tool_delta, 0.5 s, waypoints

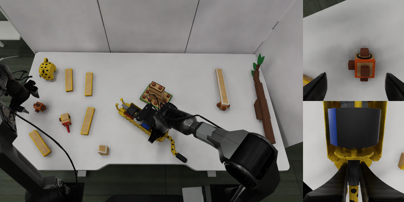R 43 777 242, -6 100 8, 59 -3 81, 14. L -505 780 358, -3 100 -2, 32 3 95, 70. Camera 856, 1 90 43, 100 -2 0

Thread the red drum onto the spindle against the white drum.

R499500515499500500486 L500500500500500500501
